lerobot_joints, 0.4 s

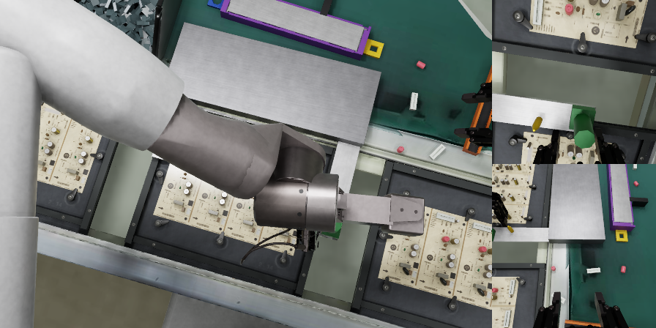R joints 58 57 -65 -84 27 13 70, 445 -172 101, 0 65 -76, 100 0 1, 43. L joints -97 15 122 -115 -113 47 26, 257 -5 8, 2 -14 -99, -98 -19 0, 44. Camera 141 45 854, 20 8 -98, 27 -96 -2
{"right_j1.pos": 58.4, "right_j2.pos": 56.6, "right_j3.pos": -64.9, "right_j4.pos": -83.9, "right_j5.pos": 26.9, "right_j6.pos": 13.3, "right_j7.pos": 70.0, "right_grip.pos": 61, "left_j1.pos": -97.0, "left_j2.pos": 14.5, "left_j3.pos": 122.2, "left_j4.pos": -115.1, "left_j5.pos": -112.8, "left_j6.pos": 47.4, "left_j7.pos": 26.2, "left_grip.pos": 63}

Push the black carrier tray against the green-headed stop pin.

{"right_j1.pos": 58.4, "right_j2.pos": 56.6, "right_j3.pos": -64.9, "right_j4.pos": -83.9, "right_j5.pos": 26.9, "right_j6.pos": 13.3, "right_j7.pos": 70.0, "right_grip.pos": 62, "left_j1.pos": -98.3, "left_j2.pos": 11.0, "left_j3.pos": 121.9, "left_j4.pos": -112.2, "left_j5.pos": -123.3, "left_j6.pos": 50.9, "left_j7.pos": 31.1, "left_grip.pos": 64}
